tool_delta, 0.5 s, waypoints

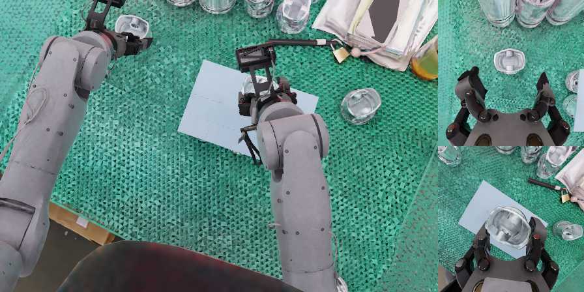R 84 924 288, -13 80 58, 98 0 22, 76. L -207 985 442, 19 79 59, 95 0 -30, 107. Camera 1075, 0 98 19, 100 0 0

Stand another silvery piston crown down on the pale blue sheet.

R484501544500500500464 L493499560500500500501
